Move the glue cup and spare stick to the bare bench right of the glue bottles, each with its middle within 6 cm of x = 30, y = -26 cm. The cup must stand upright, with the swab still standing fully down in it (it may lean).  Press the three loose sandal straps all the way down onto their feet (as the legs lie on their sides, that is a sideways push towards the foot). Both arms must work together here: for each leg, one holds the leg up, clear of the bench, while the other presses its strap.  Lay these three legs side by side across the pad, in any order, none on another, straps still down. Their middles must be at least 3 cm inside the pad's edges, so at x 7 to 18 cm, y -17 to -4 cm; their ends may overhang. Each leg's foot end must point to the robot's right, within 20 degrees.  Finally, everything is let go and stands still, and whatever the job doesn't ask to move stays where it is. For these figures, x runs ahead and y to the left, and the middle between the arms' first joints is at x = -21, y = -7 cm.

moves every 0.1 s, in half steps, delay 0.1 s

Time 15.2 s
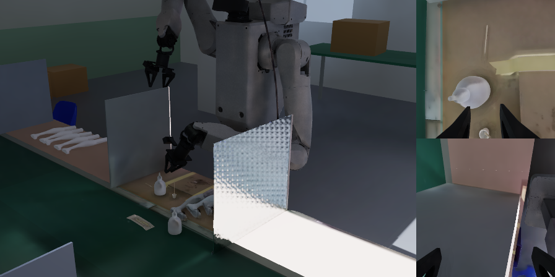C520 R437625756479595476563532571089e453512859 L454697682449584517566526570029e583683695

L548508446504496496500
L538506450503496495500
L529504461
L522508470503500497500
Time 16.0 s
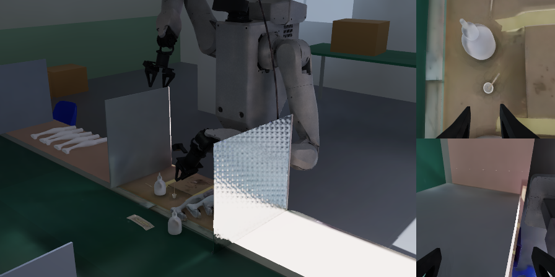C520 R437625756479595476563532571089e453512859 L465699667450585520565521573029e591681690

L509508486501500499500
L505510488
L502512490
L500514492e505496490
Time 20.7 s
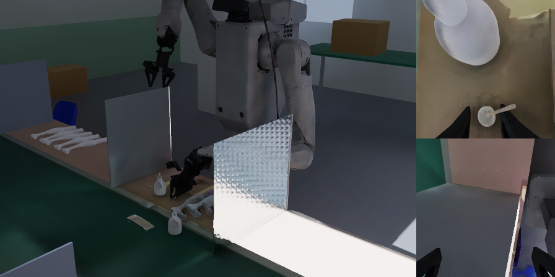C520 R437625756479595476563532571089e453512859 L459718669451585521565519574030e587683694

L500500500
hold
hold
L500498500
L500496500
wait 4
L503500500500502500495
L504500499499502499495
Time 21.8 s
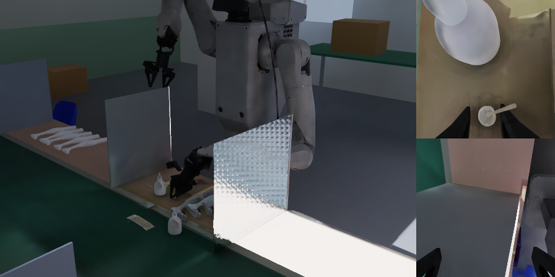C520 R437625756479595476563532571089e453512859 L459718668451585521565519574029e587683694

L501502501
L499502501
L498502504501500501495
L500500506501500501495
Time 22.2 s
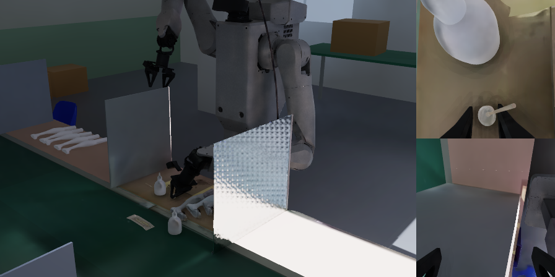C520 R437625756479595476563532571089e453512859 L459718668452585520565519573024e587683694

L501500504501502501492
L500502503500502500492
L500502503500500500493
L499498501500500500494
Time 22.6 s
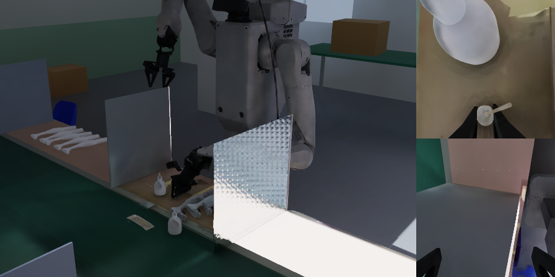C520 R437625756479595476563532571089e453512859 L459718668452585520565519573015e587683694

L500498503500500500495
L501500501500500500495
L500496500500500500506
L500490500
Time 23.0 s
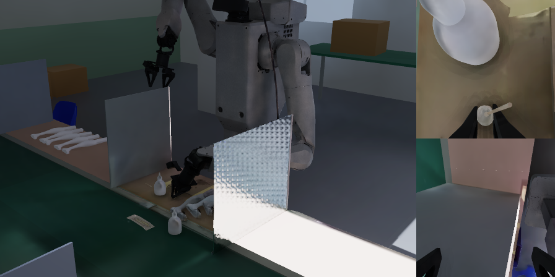C520 R437625756479595476563532571089e453512859 L459718669452585520565520573015e587683694

L500474500
L500460500
L500472497
L499488493
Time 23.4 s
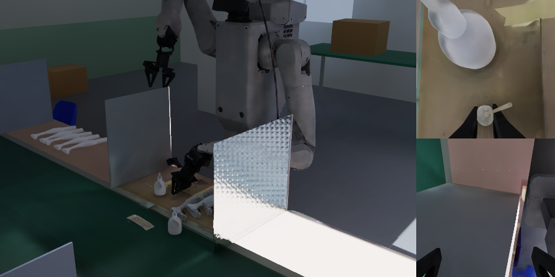C520 R437625756479595476563532571089e453512859 L459714670451585521565519573015e587683694

L499496493
L500496494
L500498494
hold
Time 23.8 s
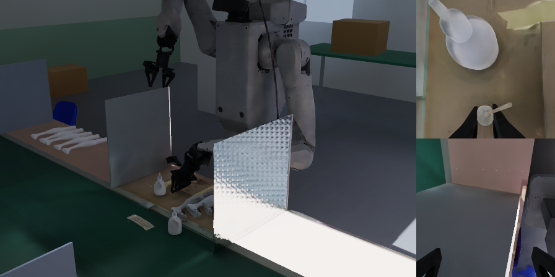C520 R437625756479595476563532571089e453512859 L459713669451585521565520573015e587683693

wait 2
L500492500
L500484500
L497468511
L493454522
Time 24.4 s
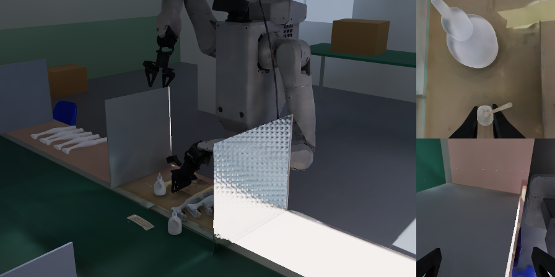C520 R437625756479595476563532571089e453512859 L459712669452585521565519574015e586683693

L483446553
L479446575
L471456582
L466464576
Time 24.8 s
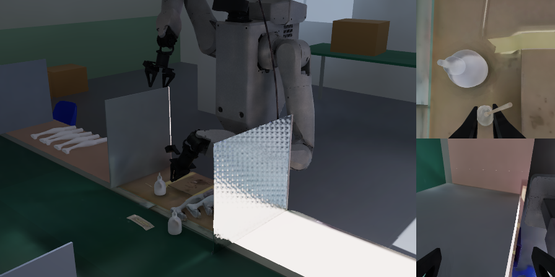C520 R437625756479595476563532571089e453512859 L457703679452586520565519574015e585683694

L468474558
L454490541501502501500
L439506533501506501500e437504529
L441506521501506501500e442502528
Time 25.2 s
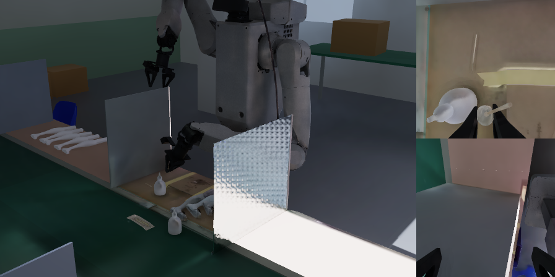C520 R437625756479595476563532571089e453512859 L450700690452585520566519573015e578683697

L439512519503510503500
L436522512501512501500
L428528503500512500500
L449512503501508501500
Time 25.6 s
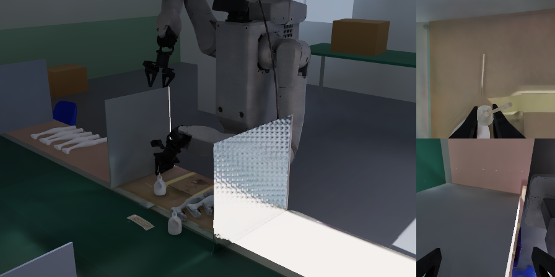C520 R437625756479595476563532571089e453512859 L439705692454586524570519569015e567683700

L449512506503508503500
L442524507501510501500
L439536506501510499500
L446528508501508501500
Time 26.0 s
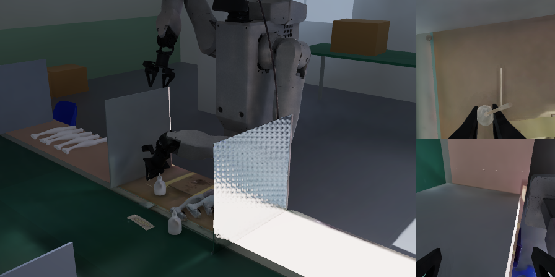C520 R437625756479595476563532571089e453512859 L428712692457586527575518564015e557681699

L454532506501506504500
L475530509
L492526509e496496490
L497516508e502498485
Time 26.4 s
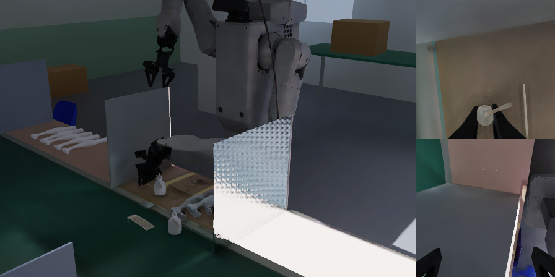C520 R437625756479595476563532571089e453512859 L422716692456585528576519562015e551679699

L500514503
L498510489
L499510496
L500506500
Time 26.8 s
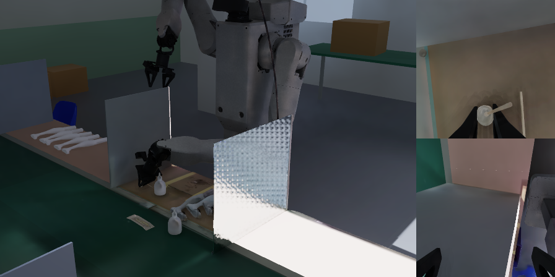C520 R437625756479595476563532571089e453512859 L422718693456585529577519561015e552679698

hold
L499502501500500500514
hold
L499502501500500500496
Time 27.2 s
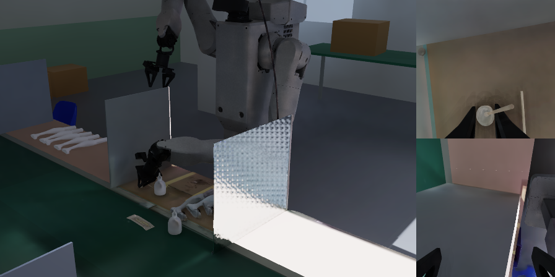C520 R437625756479595476563532571089e453512859 L421718693456585528576519561023e552679698

L500502503501502499492
L500502503
hold
hold
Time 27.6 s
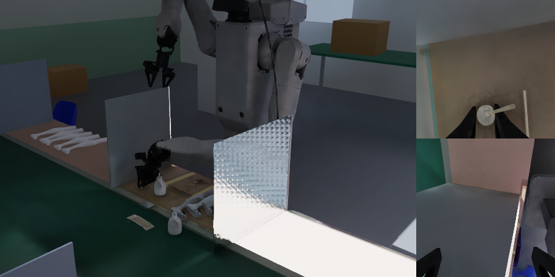C520 R437625756479595476563532571089e453512859 L421719693456585528577519561018e552679697

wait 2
L501500501
L503498500
L503496500500500500511
L500494500500500500511e505498485
L501488499500500500507e507498481
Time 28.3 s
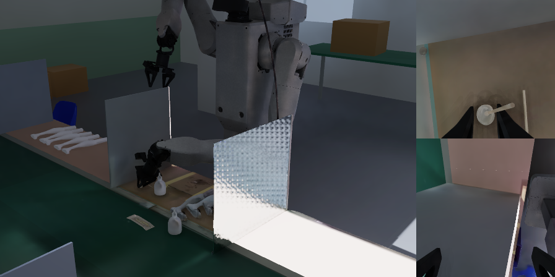C520 R437625756479595476563532571089e453512859 L421718693456585529577519561025e552679697

L505484493
L514468485
L522450480
L527424473
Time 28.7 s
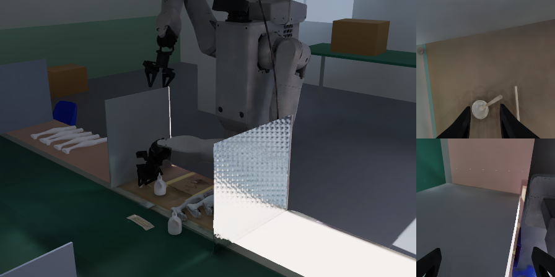C520 R437625756479595476563532571089e453512859 L424714692457585530578518560029e554679693

L534412469
L523410474498498504506
L511412482498498504506
L502446493
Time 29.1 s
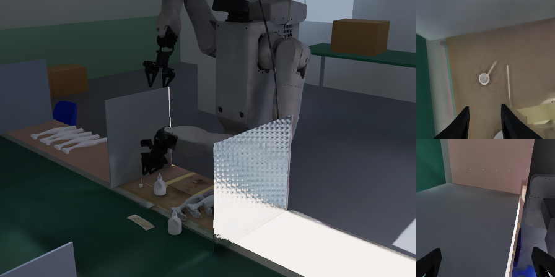C520 R437625756479595476563532571089e453512859 L430698688457585529577518562034e557678688

L496476498
L499494499
hold
hold
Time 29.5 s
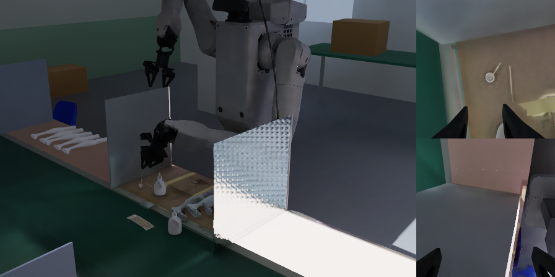C520 R437625756479595476563532571089e453512859 L429694687456585529577519561034e556677687

hold
L499498501e503500500
L494498503501496504500e504502504
L489494502504492510500e508506509
L484492503508490515500e510508515
L481488503510486518500e514510519
L479482500512480519500e514510522
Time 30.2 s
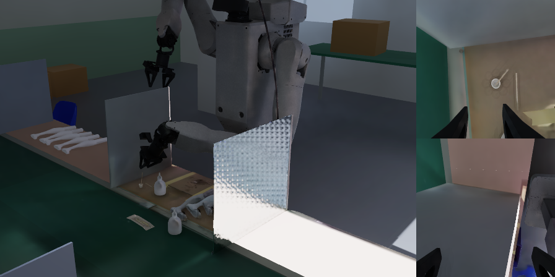C520 R437625756479595476563532571089e453512859 L425693687446579528570524567034e558678689

L477480499514478522500e517512528
L478480493516474524500e520514531
L481480488516470524500e521514535
L485478484517466522500e523514538
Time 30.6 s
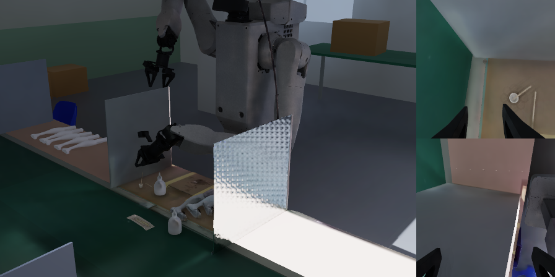C520 R437625756479595476563532571089e453512859 L421690684431568524554527580034e562680693

L490478474518462524500e525514542
L499484463519458521500e526514544
L510492457519456518500e529514544
L520498453520454514500e530512546
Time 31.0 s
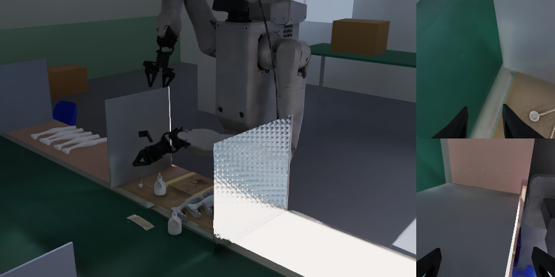C520 R437625756479595476563532571089e453512859 L420685674415552505519522596034e568683701

L530504446521452511500e529510547
L540510443518452508500e530510548
L551520443517452504500e530508548
L560528447518452500500e530506548
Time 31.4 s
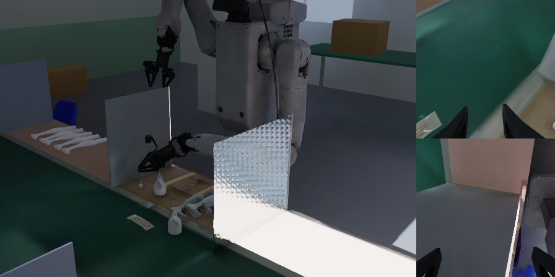C520 R437625756479595476563532571089e453512859 L427686662414547483487512598034e573685708

L568534450519452497500e530506546
L573538456517454495500e530504546
L579542462516458494500e529502544
L581546468516462491500e527502543
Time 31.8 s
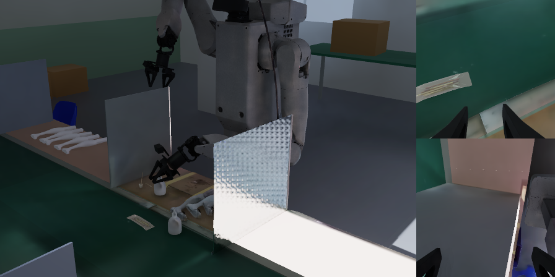C520 R437625756479595476563532571089e453512859 L441693650425553460454502589034e579686717

L579544475515464490500e525500540
L578540482512468489500e522500537
L571536490512472489500e521498532
L566534492511474488500e518498529
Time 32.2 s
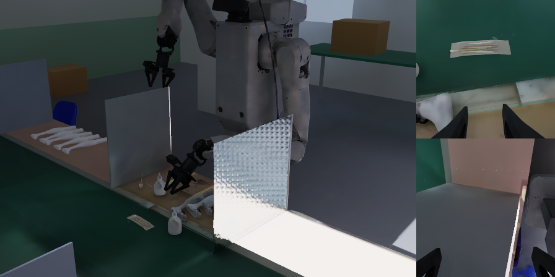C520 R437625756479595476563532571089e453512859 L460703644444563447431500572034e584686724

L555528496508480491500e514498525
L544518498507484493500e512498522
L533514500506488495500e509498516
L517508501503494497500e504500510
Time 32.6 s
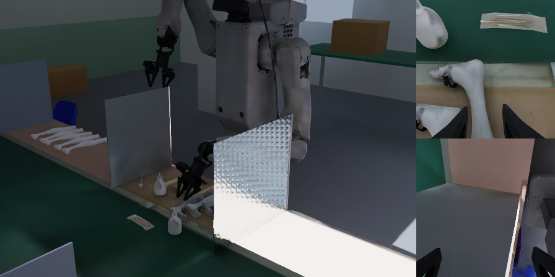C520 R437625756479595476563532571089e453512859 L469708643454569444423501564034e587686727

L504500502e500500506
hold
hold
hold
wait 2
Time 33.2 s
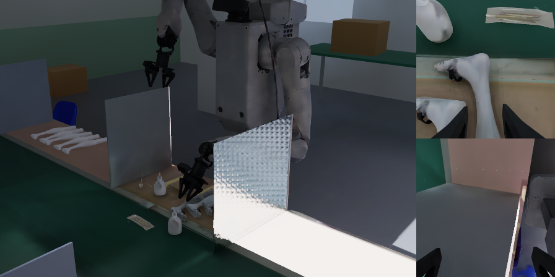C520 R437625756479595476563532571089e453512859 L470709643455569443422501563034e588686728

hold
hold
hold
R500500500500500500460 L501510501500502500500
R500500500500500500460 L500520503501504501500
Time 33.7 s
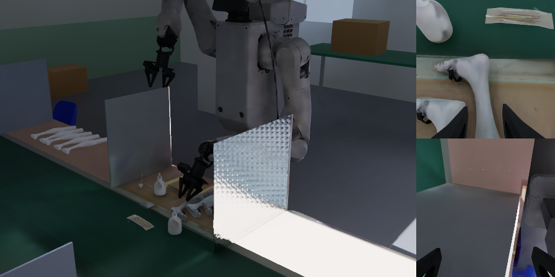C520 R437625756479595476563532571082e454512858 L470708643455569443422501563034e588686728

R500500500500500500460e522456467 L500530503
R500500500500500500460e526442458 L503536500e524500470
R497502508504500502461e528444456 L503530500e525500467
R498502504501500501477 L504524496
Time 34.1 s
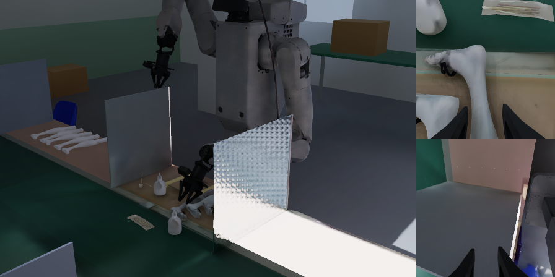C520 R437625756479595476563532571013e456507855 L470714645454570446423499564034e590686727

R503500495 L502518487
R503498495e516468470 L498510491497502500465
Re517468471 L499504493499502499465e507500483
R497502505 L499498493497502500477
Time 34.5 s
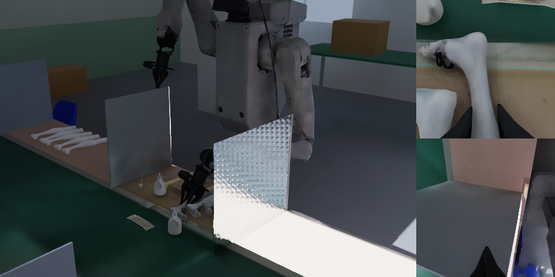C520 R437625755479594474562533571000e457504853 L471717645454570445423500564023e592686724

L499498493499500501478
L499498496499500501478
L497498497500500500478
R502486496 L499488496
